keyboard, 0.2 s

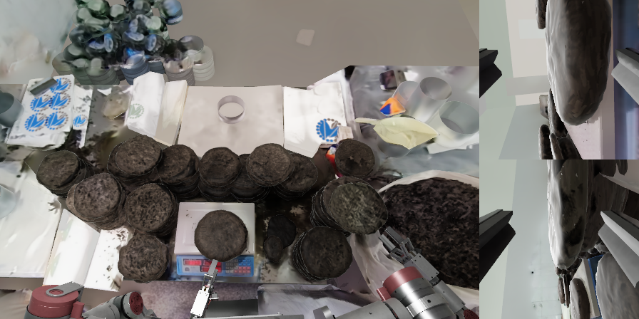R 527 1147 304, -54 12 83, 7 99 -10, 67. L -105 1253 211, 30 20 93, -6 98 -19, 82. Camera 1502, -1 88 47, 100 1 0

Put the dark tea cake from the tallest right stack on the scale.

R> a5 f4 w5 i1 L> a1 f8 w4 i1
